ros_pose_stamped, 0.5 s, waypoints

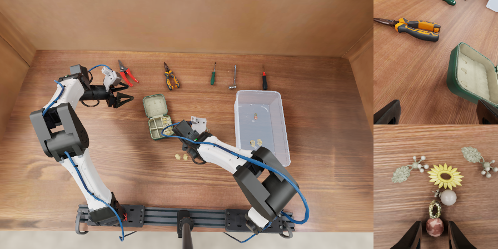R 295 -35 15, 41 -4 -91, -8 -100 0, 24. L 470 255 95, 33 -81 -48, -86 -47 20, 68. Camera 31 -4 857, 37 1 -93, 3 -100 0
right_pose: {position: {x: 0.2954, y: -0.0355, z: 0.0149}, orientation: {x: 0.977, y: -0.037, z: 0.210, w: 0.010}}
right_gripper: {position: 0.0245}
left_pose: {position: {x: 0.4705, y: 0.2552, z: 0.0951}, orientation: {x: 0.764, y: -0.398, z: 0.386, w: 0.330}}
left_gripper: {position: 0.0682}

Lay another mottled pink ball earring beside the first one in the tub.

right_pose: {position: {x: 0.2962, y: -0.0343, z: 0.0157}, orientation: {x: 0.978, y: -0.036, z: 0.207, w: 0.009}}
right_gripper: {position: 0.0147}
left_pose: {position: {x: 0.4707, y: 0.2552, z: 0.0953}, orientation: {x: 0.764, y: -0.398, z: 0.386, w: 0.330}}
left_gripper: {position: 0.0688}
